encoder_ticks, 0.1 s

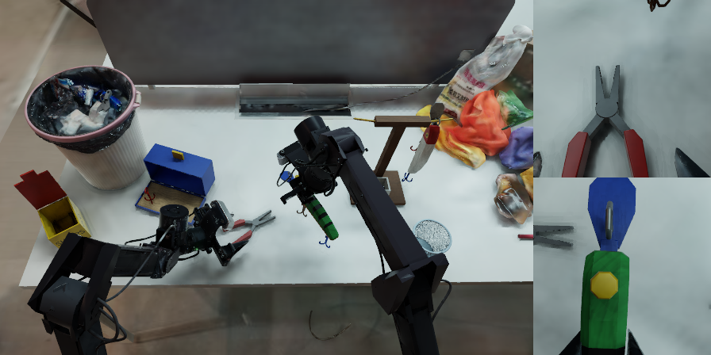R joints 26 133 144 -84 -1 -8, 451 -73 150, 20 12 -97, 57 -82 1, 24. L joints -14 113 47 33 39 24, 408 98 35, 48 -76 -43, -84 -54 2, 81. Camera -1 6 867, 57 2 -82, 5 -100 1
2345,3567,3681,1092,2038,1960,24,1890,3329,2581,2418,2489,2317,81

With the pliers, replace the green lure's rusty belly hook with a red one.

2345,3567,3681,1092,2038,1960,0,1886,3356,2588,2440,2476,2308,82
